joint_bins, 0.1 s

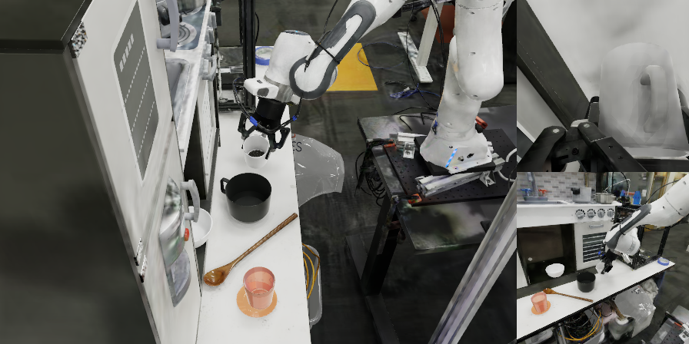R joints -12 14 17 -130 37 161 -91, 614 60 128, 34 27 -90, -84 52 -16, 68. Camera 741 1086 1069, -9 -71 -70, -99 13 0

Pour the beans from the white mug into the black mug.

141 129 117 132 97 123 153 80
